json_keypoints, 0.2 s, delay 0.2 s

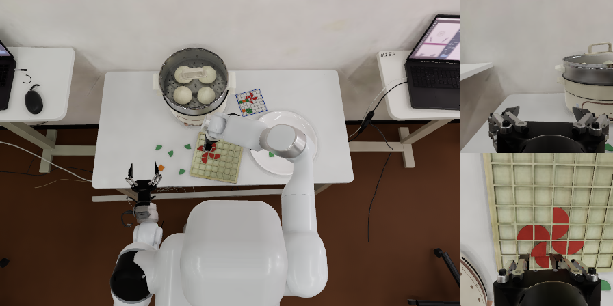R 511 94 21, 4 26 -97, -99 16 0, 37. L 380 319 194, 97 15 -18, 14 -99 -8, 90. Camera 49 -21 1396, 30 0 -95, 2 -100 1
{"right": {"points": [506.2, 63.1, 137.1, 539.0, 89.3, 21.2, 483.2, 98.5, 21.3]}, "left": {"points": [263.1, 301.1, 214.8, 387.3, 264.6, 188.9, 372.3, 373.4, 198.2]}}

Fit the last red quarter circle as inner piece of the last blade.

{"right": {"points": [498.2, 62.4, 135.3, 531.1, 88.4, 19.4, 475.0, 97.5, 19.4]}}
